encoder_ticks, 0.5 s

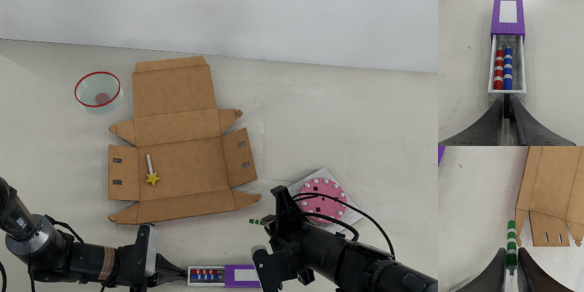R joints 43 77 -26 -41 2 -39, 232 -91 106, 50 42 -76, 67 37 64, 7. L joints -23 112 -12 59 -56 6, 147 67 25, 7 -80 -60, -100 -9 0, 5. Camera 21 -21 713, 51 5 -86, 9 -100 0
2539,2922,1752,1581,2070,1608,7,1784,3325,1911,2717,1412,2119,5

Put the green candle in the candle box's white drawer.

2504,2971,1787,1246,1823,2091,2,1784,3325,1911,2717,1412,2119,1
